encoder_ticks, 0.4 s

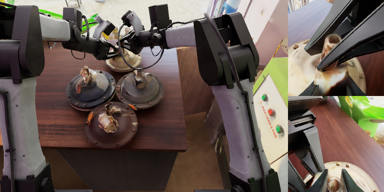R joints 21 138 103 4 -44 -20, 535 87 107, 33 87 -37, 93 -37 -5, 15. L joints 0 129 92 -20 53 35, 513 103 80, 33 -80 -51, -84 -49 24, 24. Camera -85 -1 556, 62 0 -78, 0 -100 0
2284,3617,3214,2096,1542,1822,15,2046,3518,3100,1815,2646,2444,24

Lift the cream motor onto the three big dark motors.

2287,3590,3250,2032,1542,1829,0,2045,3490,3141,1748,2646,2444,0
